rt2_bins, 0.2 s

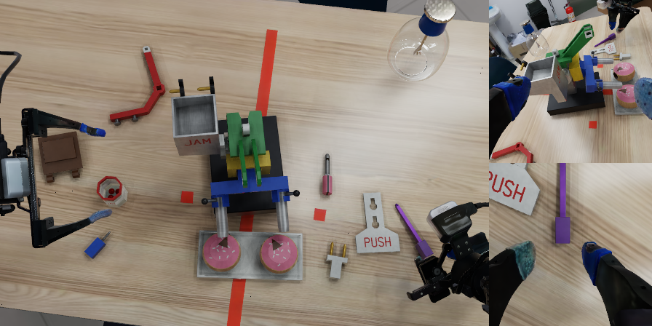R 237 -291 34, 34 23 -91, 53 -85 -1, 40. L 250 172 234, 25 -96 -14, -93 -20 -30, 91. Camera 60 -25 895, 32 4 -95, 12 -99 0

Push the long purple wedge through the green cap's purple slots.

0 130 128 124 128 128 128 145 128 128 128 128 128 128 0
